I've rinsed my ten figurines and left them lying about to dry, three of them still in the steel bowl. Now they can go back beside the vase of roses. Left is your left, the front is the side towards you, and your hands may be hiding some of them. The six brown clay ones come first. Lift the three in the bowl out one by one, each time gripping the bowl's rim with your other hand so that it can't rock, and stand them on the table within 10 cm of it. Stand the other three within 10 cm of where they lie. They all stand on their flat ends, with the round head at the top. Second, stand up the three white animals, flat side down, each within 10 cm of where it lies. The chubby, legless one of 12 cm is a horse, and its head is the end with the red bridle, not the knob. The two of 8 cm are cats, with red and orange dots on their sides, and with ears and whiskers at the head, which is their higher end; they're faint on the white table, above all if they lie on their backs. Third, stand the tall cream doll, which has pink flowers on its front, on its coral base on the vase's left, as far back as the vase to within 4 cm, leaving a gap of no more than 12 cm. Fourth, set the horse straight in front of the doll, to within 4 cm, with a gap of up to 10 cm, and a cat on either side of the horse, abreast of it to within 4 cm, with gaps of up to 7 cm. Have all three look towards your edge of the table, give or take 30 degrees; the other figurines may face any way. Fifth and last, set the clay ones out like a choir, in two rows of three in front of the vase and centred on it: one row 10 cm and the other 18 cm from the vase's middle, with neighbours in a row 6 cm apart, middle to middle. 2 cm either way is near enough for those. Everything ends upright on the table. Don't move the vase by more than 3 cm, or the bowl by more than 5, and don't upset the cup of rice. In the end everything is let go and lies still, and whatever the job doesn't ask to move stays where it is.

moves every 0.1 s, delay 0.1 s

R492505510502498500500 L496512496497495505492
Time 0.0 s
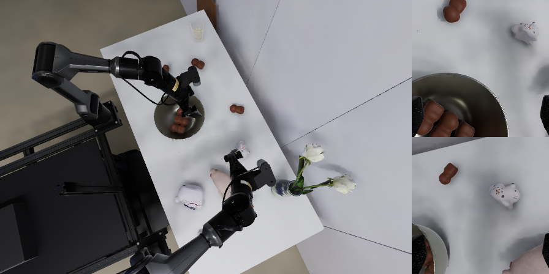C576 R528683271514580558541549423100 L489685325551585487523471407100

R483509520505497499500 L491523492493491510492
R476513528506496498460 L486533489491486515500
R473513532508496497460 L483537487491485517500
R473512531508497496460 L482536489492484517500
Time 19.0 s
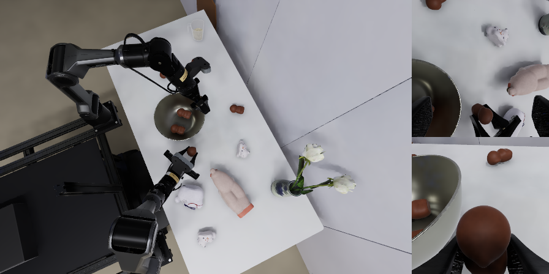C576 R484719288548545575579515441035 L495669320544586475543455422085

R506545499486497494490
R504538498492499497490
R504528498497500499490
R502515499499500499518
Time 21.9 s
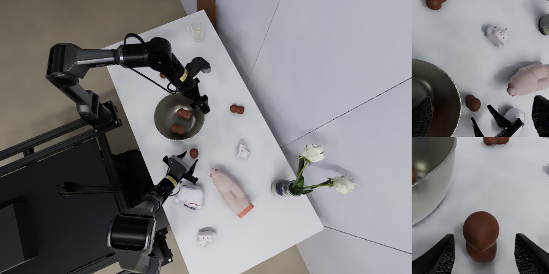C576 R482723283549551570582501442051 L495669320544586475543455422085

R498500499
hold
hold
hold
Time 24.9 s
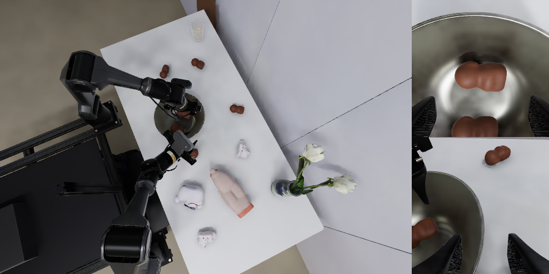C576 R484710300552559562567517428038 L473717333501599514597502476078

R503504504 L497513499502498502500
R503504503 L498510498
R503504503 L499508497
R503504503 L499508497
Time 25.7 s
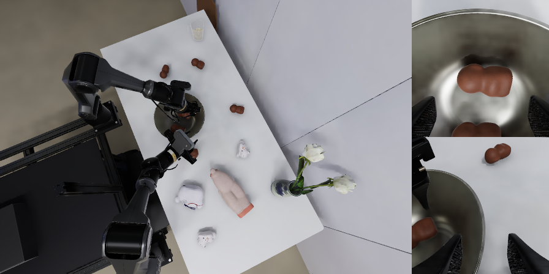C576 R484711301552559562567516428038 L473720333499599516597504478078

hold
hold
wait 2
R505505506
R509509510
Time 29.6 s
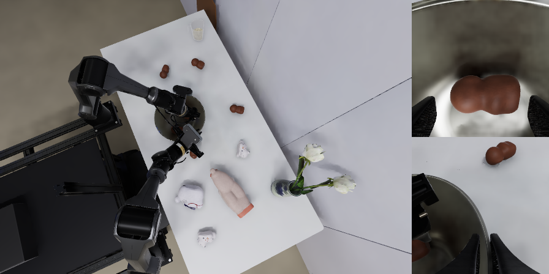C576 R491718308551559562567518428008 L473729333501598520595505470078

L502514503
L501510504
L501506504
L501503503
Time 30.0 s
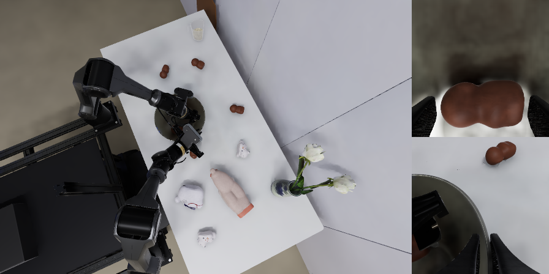C576 R491718308551559562567518428008 L473734333502598520594505468078

L500501503
L500501503
L500501503
L500500503500499500460
L500500503500499500460
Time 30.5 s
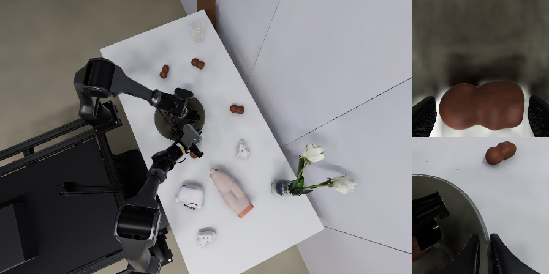C576 R491718308551559562567518428008 L473734333502598520594504468071

L500500502500499500460
L500500502500499500460
L500500502500499500460
L501488502
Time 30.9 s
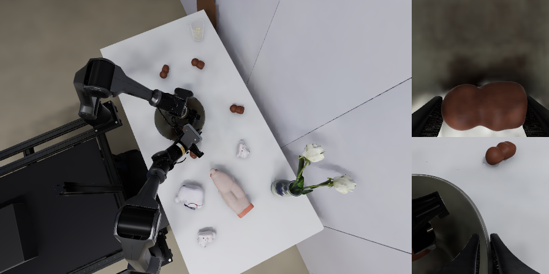C576 R491718308551559562567518428008 L473734333502598520595504468065

L501476502
L502456502
L503439499
L502431497
L498431496
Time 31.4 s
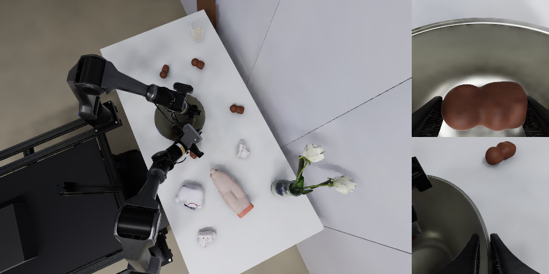C576 R491718308551559562567518428008 L474723335502598520595504470065

L497452496
L497472496
L498487496
L499491495
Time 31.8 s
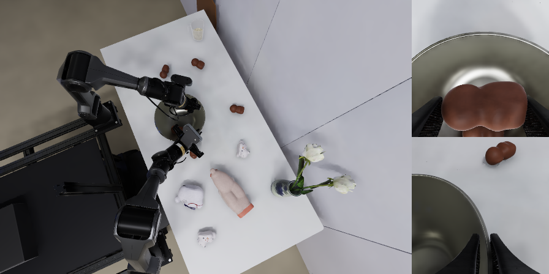C576 R491718308551559562567518428008 L473710335501598521595505470065

L500491495
L501491496
L501493497
L501495497
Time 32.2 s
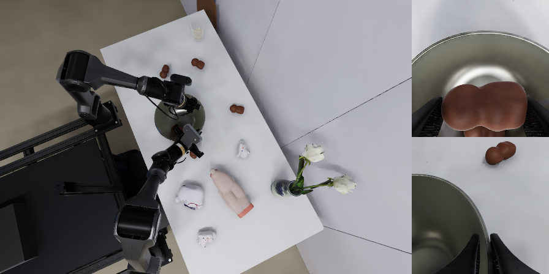C576 R491718308551559562567518428008 L473709335501598520595505470065

L500498498
L500499498
hold
hold
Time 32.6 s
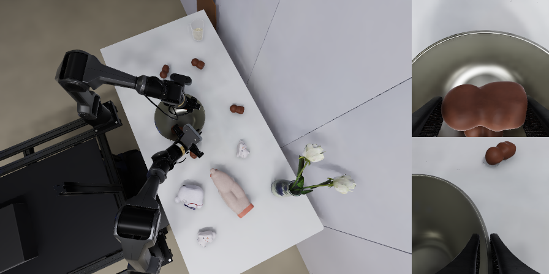C576 R491718308551559562567518428008 L473708335502598520595504470065

hold
hold
hold
R500500500499500500530 L501501501495495499490
R500500500499500500530 L502501503489489499490
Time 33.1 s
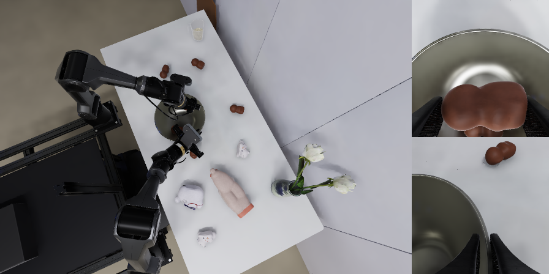C576 R491718308551559562567517428013 L473708334502598520595504470065

R492490492500500500519 L503501504485485498490
R484480485 L504500506484483498490
R485478487 L503501505489488499490
R486470491504496494500 L504499504489488498490
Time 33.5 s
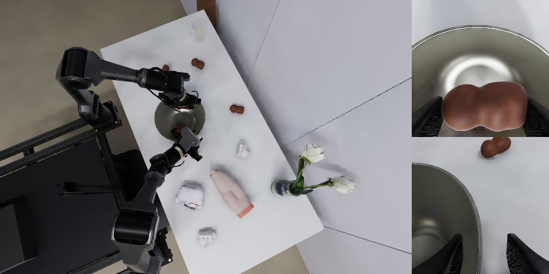C576 R489718304551562560567515428037 L474708335502600505599499484065

R487463495504493488500 L504499504487486498490
R488459501505489482500 L505497504485483497490
R489458507505486479500 L507496505484482497490
R490461512506485478531 L507493505484482496490
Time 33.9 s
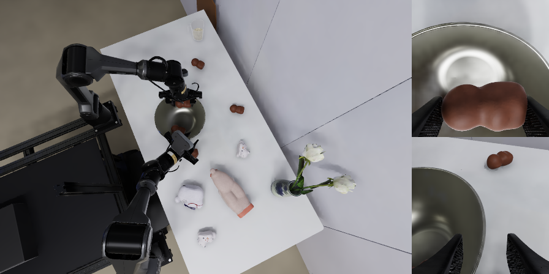C576 R485710300553555565574507433037 L475707335505600492600495499065

R489462513506484478531 L508491504483482496490
R488464514506484479518 L507490503483482496490
R487466514506483479500 L507487502483482495490
R487470514505483479500 L505487501483482496490
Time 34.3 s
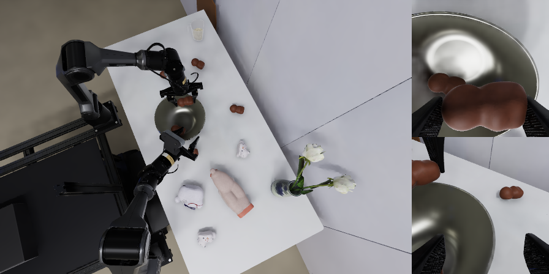C576 R483703303552543574584491446067 L477705336511597477598493518065

R488474513504483479500 L504487500483482497490
R492479513503483479500 L501490498483482498490
R494482513503484479500 L500492496482482499490
R497484515504485479500 L499494496481481500490
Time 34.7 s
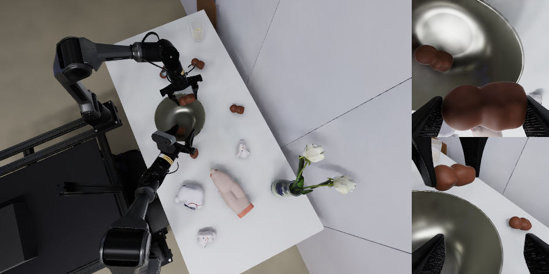C576 R478698306544532584589472464067 L479700336521591464593493536065

R498487517504485478500 L500494496481481500490
R498490518505486479500 L500495497481481501490
R498489518506486480500 L501495497482482501490
R498488514506490486500 L501497499487486501490
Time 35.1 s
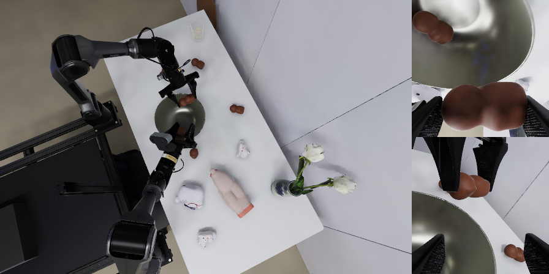C576 R478696310535522591585452479067 L479698333530582451585501553065

R498487514507491487500 L501497500487486501490
R498487514507492488500 L501498501487486501490
R499488512507493490500 L501499502488487501490
R498489512507492490500 L502498502487485501490
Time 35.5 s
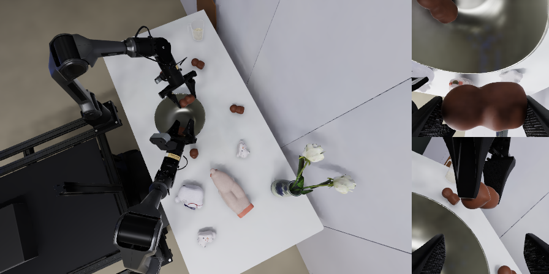C576 R477696313526513596578438488067 L479696332537574444576511564065

R498489512508491489500 L503497503485483501490
R497490512508490488500 L503497505483481501490
R495490511508490489500 L504497506482480501490
R496490508507493493500 L503498506488485501490
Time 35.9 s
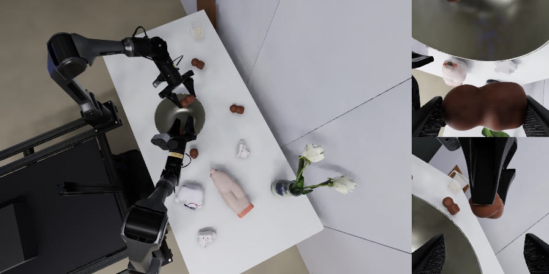C576 R476696316517506598571430492067 L479695331545565439566522572065

R498490506505496496500 L503500505493490501490
R500490505504498499500 L502501505497494501490
R501491504504499500500 L501503505498495502490
R501491504504499500500 L500503505498496502490
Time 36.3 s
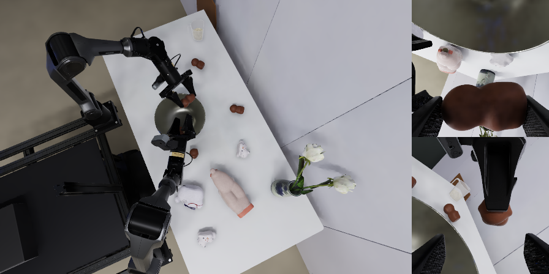C576 R475696316513503599568427494067 L480694331550561438560527575065

R501491504503500500500 L500503505499496502490
R501493503 L500503504499497501490
R501495502 L500502502
R500497501
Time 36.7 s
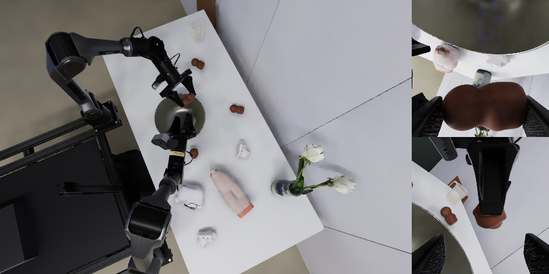C576 R475694317513501599567426492067 L480695332551561439557528577065

hold
hold
hold
R501499512502504504500
R502499524503509507500
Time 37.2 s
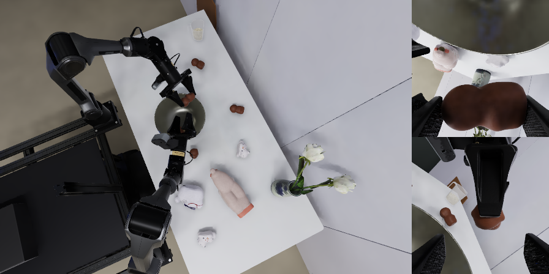C576 R476694318513501599568427492067 L480695333552561439557529577065

R502498530503509506500
R502500530501506505500
R503502525500503502500
R502502521
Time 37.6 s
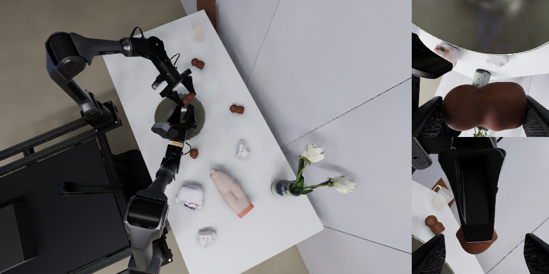C576 R478691327522495597571432481067 L480695333552561439557529577065

R500504515
R499505511498500499500
R498506507498500499487
R497507504497500499487
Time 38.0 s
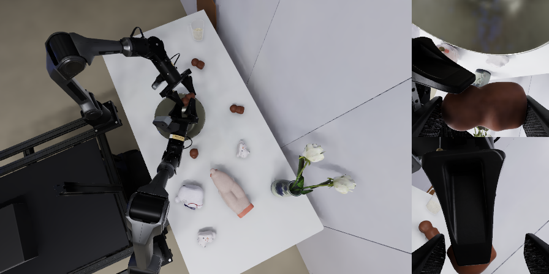C576 R479690332522494597571432479064 L480695333552561439557529577065

R496507502497500499492
R498505501
R498505501
R498505501
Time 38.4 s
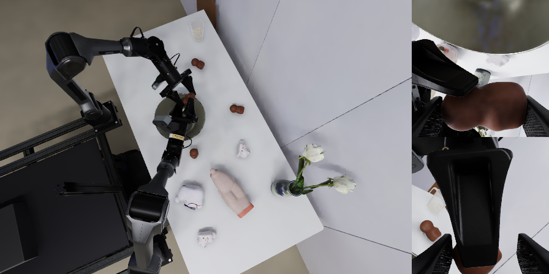C576 R479690332522494597571432480055 L480695333552560439557529577065

R498505501498500500460
R498504501499500500460
R501501500500500500460
R502499500500500500462
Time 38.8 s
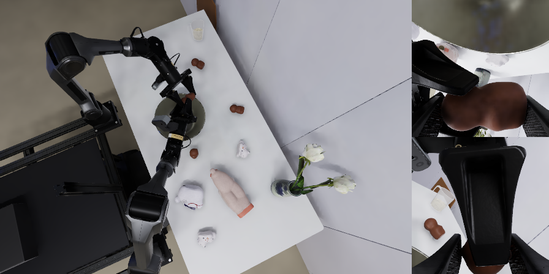C576 R477692333522496598571432482039 L480694332552560439557529577065

R502499500500500500462
R502499500500500500462
L499501500500500500522
L500501500500500500522
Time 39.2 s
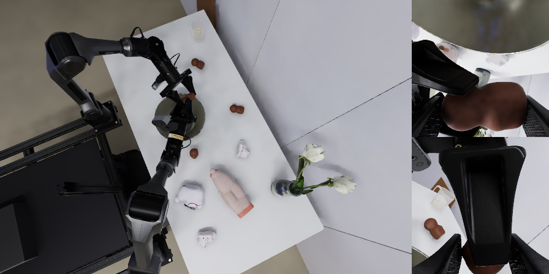C576 R477692333522496598571432482039 L480694333552560439557529577066

L500501500500500500518
hold
R500498500
hold
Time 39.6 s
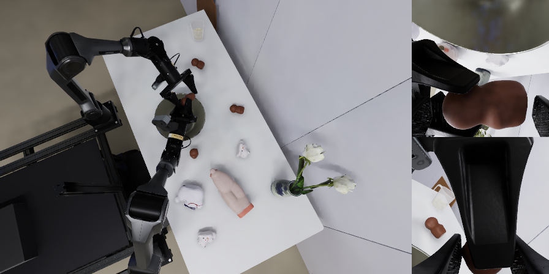C576 R477692333522497598571432482039 L480695332552560439557529577086

hold
L496494509501499500500
L492488518502498499500
L489484523503498499500
L489480522502498499500
R490494491496500504490 L492479518502498498500
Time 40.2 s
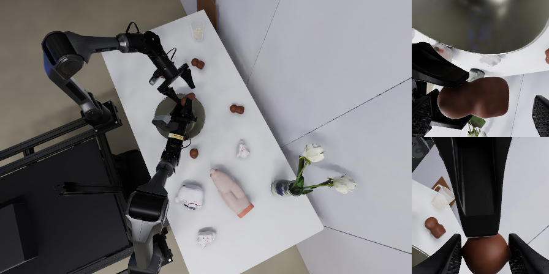C576 R478692333522497598571432482039 L478693337553562442555527579086

R480491483490499509490 L494479515501498497500
R474491474486498513490 L497480512501499497500
R468492469484497515490 L499480510501499497500
R469499466484497514490 L500480507502499497500
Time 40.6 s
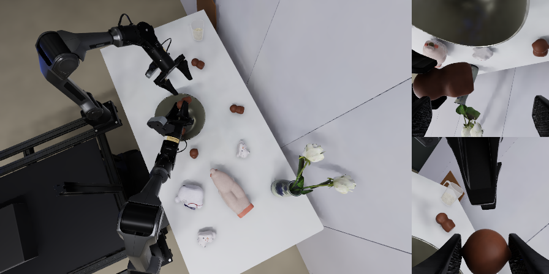C576 R473689327521508597576436489039 L476688344557562445553524581086

R470504464483498514490 L501481506502500496500
R473509462483498514490 L502482504503501496500
R474511461483498513490 L503483503503501496500
R477514460484498512490 L503484502503501497500
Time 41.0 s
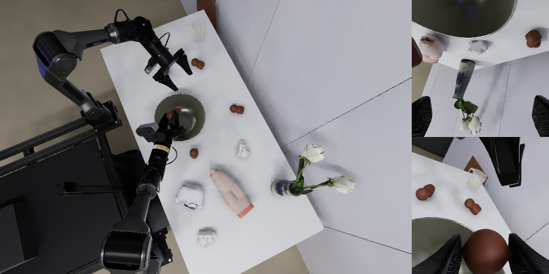C576 R465688316517528595585447500039 L476684346559561447553520583086

R478517460484498512490 L502485502503501497500
R481520459483498511490 L502486501503501497500
R483523459483498511490 L502487501503501497500
R487527461482499510490 L501490500
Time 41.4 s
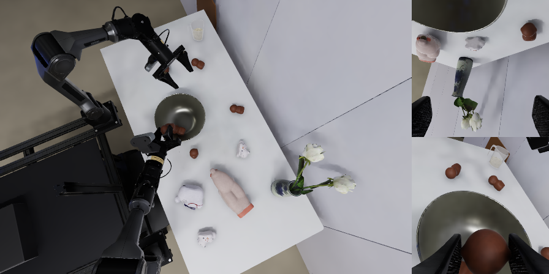C576 R459693303512545589591459509039 L477681348561561449554515583086

R491531462481499510490 L501492500
R493534465479500510490 L501493499
R495536467478500511490 L501493499
R496538474477500511490 L501494499
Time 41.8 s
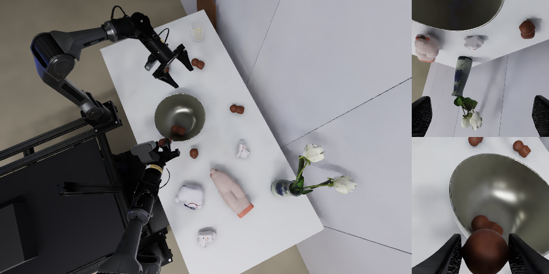C576 R456700294506560580594469516039 L477680348561561450554514583086

R497538480477501512490 L501494499
R498539491477501513490 L500495499
R500541498477502514490 L500497499
R499544500481502512490
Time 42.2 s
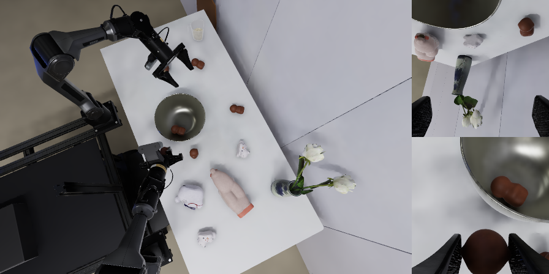C576 R456710288499578563597486519039 L478679348562561450554513583086

R498545499485501510490
R497539497490500506490
R497530496494499503490
R497518496497499501520
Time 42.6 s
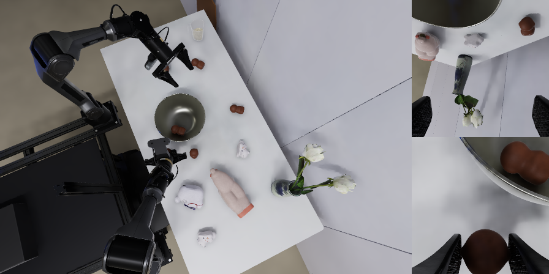C576 R457724288491587549599501517039 L478679348562561450554513583086

R498509498499499500520
R499506497499500500517
R498506496
R497506495
